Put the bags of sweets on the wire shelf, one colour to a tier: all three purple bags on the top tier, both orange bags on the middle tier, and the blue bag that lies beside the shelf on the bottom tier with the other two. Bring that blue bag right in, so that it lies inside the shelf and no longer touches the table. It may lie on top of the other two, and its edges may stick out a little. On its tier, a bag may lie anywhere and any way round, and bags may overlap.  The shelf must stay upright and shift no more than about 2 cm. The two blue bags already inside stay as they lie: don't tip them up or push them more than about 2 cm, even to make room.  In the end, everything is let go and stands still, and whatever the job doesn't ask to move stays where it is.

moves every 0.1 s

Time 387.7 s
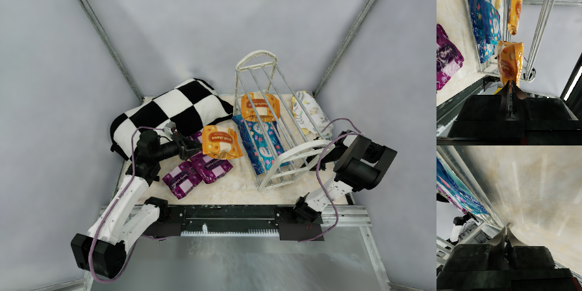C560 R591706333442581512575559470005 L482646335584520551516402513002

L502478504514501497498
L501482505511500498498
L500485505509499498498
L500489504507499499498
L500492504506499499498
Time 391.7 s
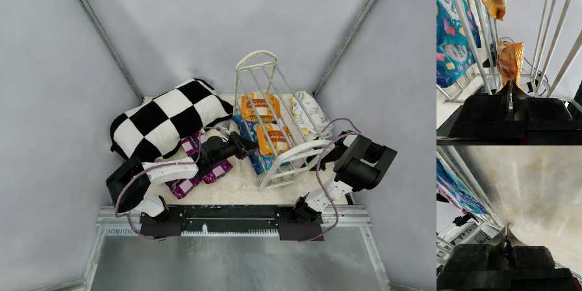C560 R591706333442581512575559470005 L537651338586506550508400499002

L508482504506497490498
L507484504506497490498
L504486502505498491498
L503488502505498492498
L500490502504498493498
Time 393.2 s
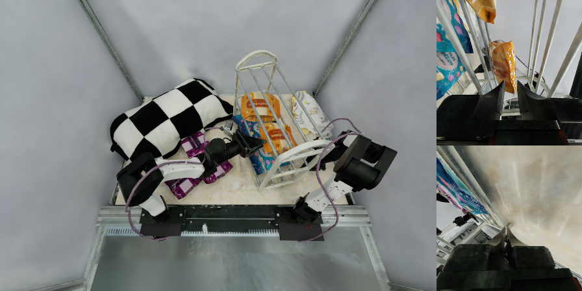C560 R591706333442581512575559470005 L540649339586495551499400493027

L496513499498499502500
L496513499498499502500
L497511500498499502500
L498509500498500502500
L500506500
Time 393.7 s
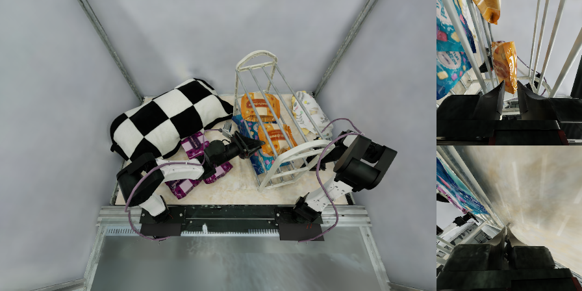C560 R591706333442581512575559470005 L539651339585496552499400494027

L500504500
L500504500
L500504500
L500504500
L501504499
L501504499
L501503499
L500503500
L500502500
hold
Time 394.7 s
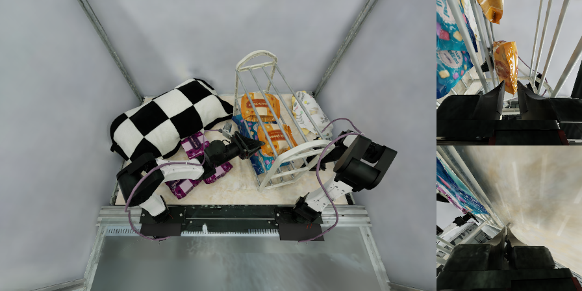C560 R591706333442581512575559470004 L539652339585497552500400495027

hold
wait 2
L490501493
L479502487
L467501480500500501500
L462490477
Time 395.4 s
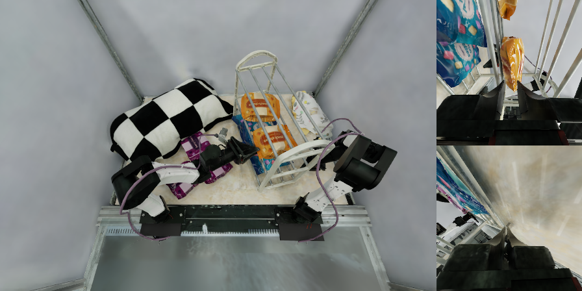C560 R591706333442581512575559470004 L535658336585503552504400498027

L461486476502501498500
L461496477500502501500
L460510483498503506540
L458518488496503510540
L471517495496502509540
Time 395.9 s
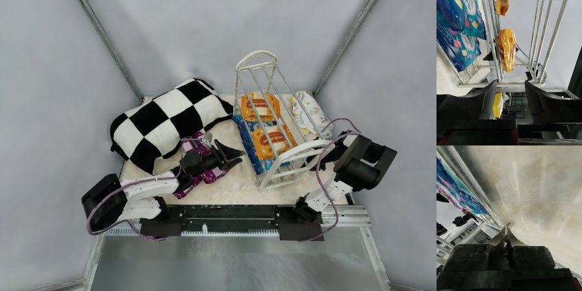C560 R591706333442581512575559470004 L519654327587501550503400497066

L471520495496503511525
L470525494495505513520
L460529495495504515509
L456527494495504514500
L457528492495505515500
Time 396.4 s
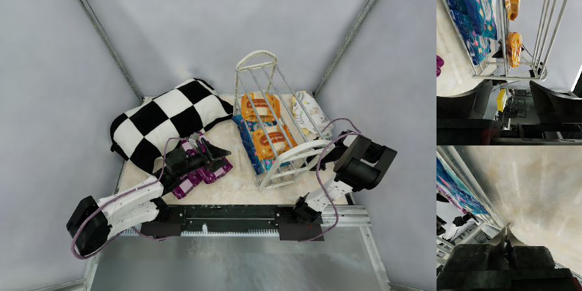C560 R591706333442581512575559470004 L505656327586510549511401500090

L458532491493506516500
L459533489492506516500
L459533487492506515500
L459531485492506514500
L459528484493506514500
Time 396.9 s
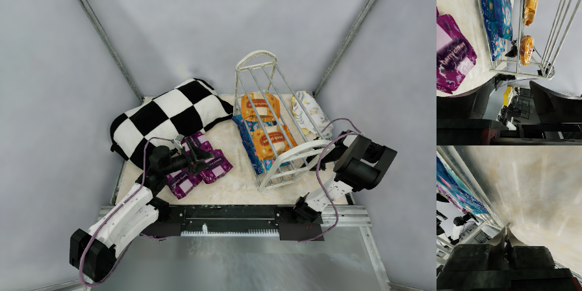C560 R591706333442581512575559470004 L485664327583526549526404507090

L460526483493506513500
L461522482494506512500
L462516481496505510500
L463513480498505509500
L464513479498504508500
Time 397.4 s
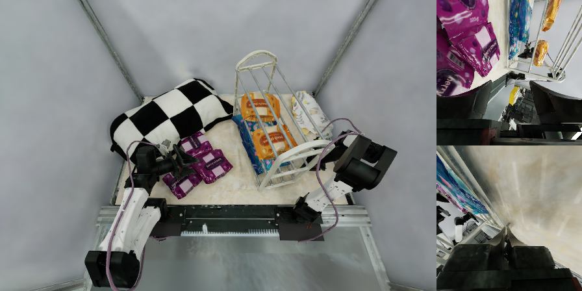C560 R591706333442581512575559470004 L468673325576540550539409515090

L465513478499504508500
L467513478499503508500
L469514478498502507500
L471513477498502506500
L471511478499502506500
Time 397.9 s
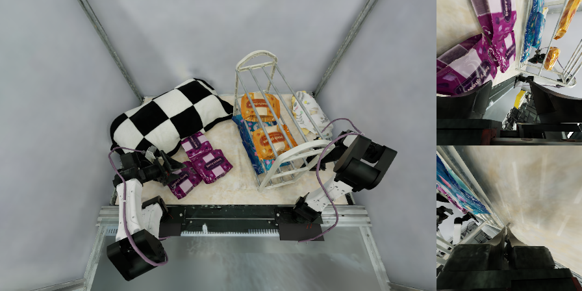C560 R591706333442581512575559470004 L454680322567550555547414521090

L471508479500502506500
L471506479501503505500
L469505479502503505500
L467505478501503505500
L468504474501503504500
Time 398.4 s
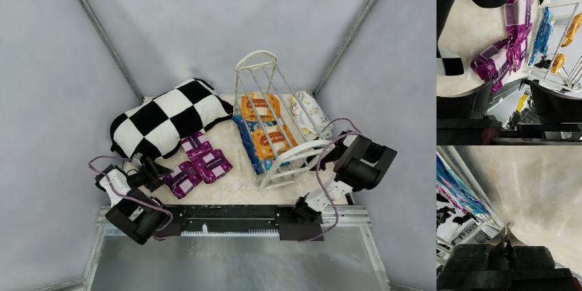C560 R591706333442581512575559470004 L436686318558556559550418528090

L473502472501504503500
L484499476501505502500
L492499477500503500500
L496498479499500498500
L496498480498496496500
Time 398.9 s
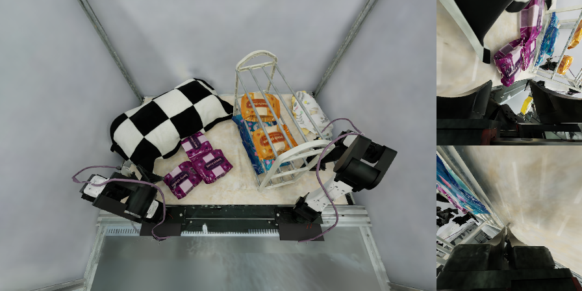C560 R591706333442581512575559470004 L426690311552559562554421530090

L500496484498498495500
L509497491498502494500
L515497495498504492500
L518498498498503491500
L518500499498503491500
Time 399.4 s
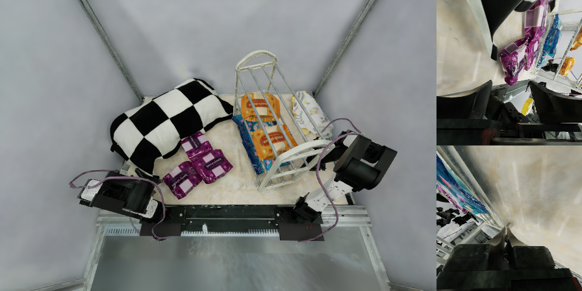C560 R591706333442581512575559470004 L425692309551560562554422531090

L518500500498502491500
L516500502498501491500
L515498502498500491500
L513496501498499491500
L511493501499498491500
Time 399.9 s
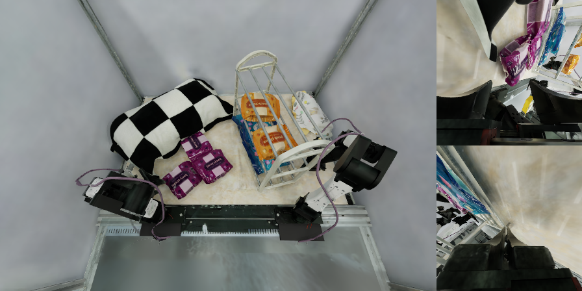C560 R591706333442581512575559470004 L427695309553561559555422530090

L510492501499498491500
L511492501499498491500
L511491501499498491500
L511491500499498492500
L509492500500499493500
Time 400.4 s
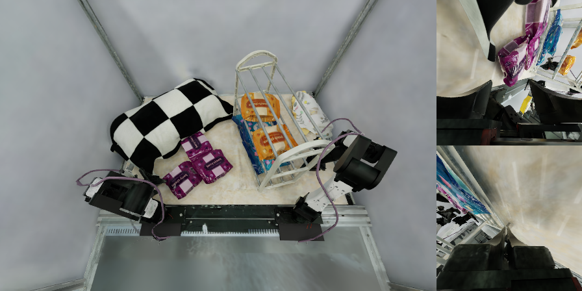C560 R591706333442581512575559470004 L428694310555559560552420532090

L507494499500499495500
L504496499500500497500
L502498499
hold
hold
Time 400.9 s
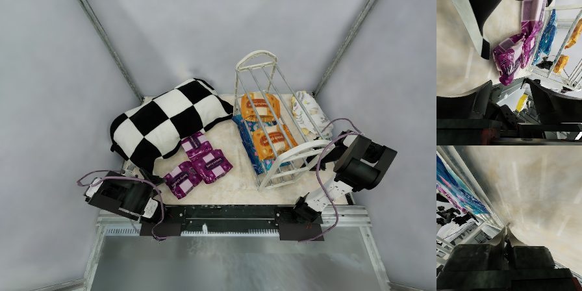C560 R591706333442581512575559470004 L430692309557557560547418532090

L498501500
L498501500
L499501500
L499501500
hold
L498501500
L498501500
R496508502
R492517503501500500500
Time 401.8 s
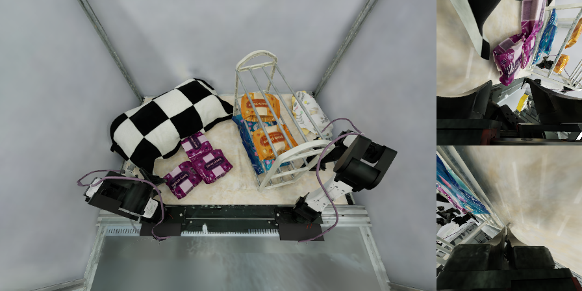C560 R591707333442581512575559470004 L430692309557556560548418532090

R487522501
R483523499
R484519499
R485515501501501500500
R486509502
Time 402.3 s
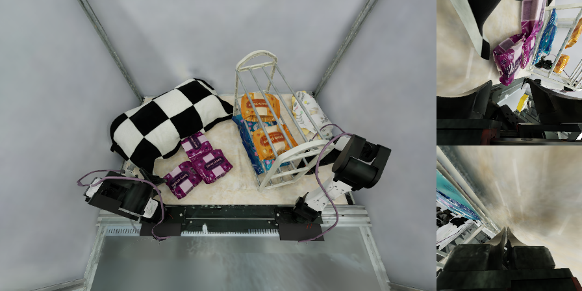C560 R585713330441580510575558469004 L430692309557557560548418532090

R486505503
R486502502503503500500
R484500500503504500500
R481498497501505502500
R478497495500505503500
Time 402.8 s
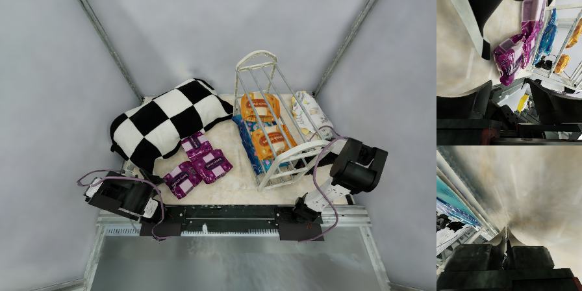C560 R582715331445582515577557469004 L430693309557557560548418532090

R475496493498505504500
R474496493498506505500
R474495493498506505500
R475495494499507505500
R475495495499506505500
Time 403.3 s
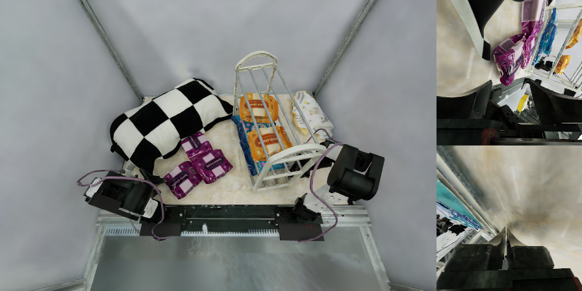C560 R576716328447583517575556465003 L430693309557557560548418532090

R475495495499506505500
R475495496499506506500
R475495496499507506500
R476495496500507506500
R477495497500506506500
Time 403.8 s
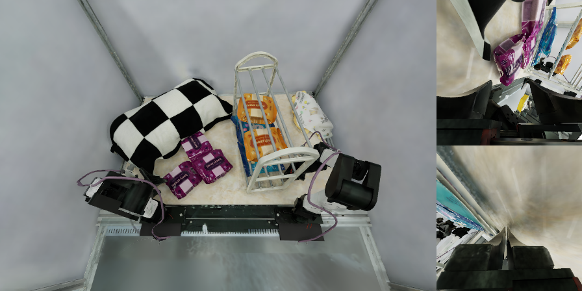C560 R571716326448583519574555461003 L430693309557557560548418532090

R480495499500505506500
R482495499500504506500
R483496498500503505500
R483496497501502505500
R483496496501501505500
